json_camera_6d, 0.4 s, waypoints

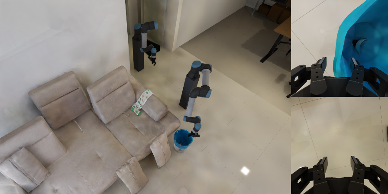R 130 -550 3222, 0 62 79, -51 -68 53, 48. L 621 537 2632, -13 62 77, -98 2 -18, 48. Camera 2677, 1 -62 -79
{"right": {"position": [0.130, -0.550, 3.222], "rotation": [-0.861, 0.398, -0.315, -0.508, -0.679, 0.530], "gripper": 0.048}, "left": {"position": [0.621, 0.537, 2.632], "rotation": [0.123, 0.784, -0.608, -0.984, 0.015, -0.179], "gripper": 0.048}}

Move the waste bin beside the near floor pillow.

{"right": {"position": [0.130, -0.550, 3.221], "rotation": [-0.862, 0.397, -0.316, -0.507, -0.680, 0.529], "gripper": 0.048}, "left": {"position": [0.623, 0.522, 2.613], "rotation": [0.123, 0.785, -0.607, -0.984, 0.016, -0.179], "gripper": 0.048}}
